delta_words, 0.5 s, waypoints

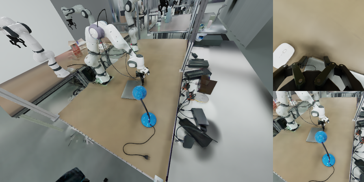R -13 737 790, 2 100 0, 15 0 -99, 63. Camera 745, -9 75 66, 99 12 0

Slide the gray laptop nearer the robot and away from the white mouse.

R left 22 up 1 near 19 tipaway 0
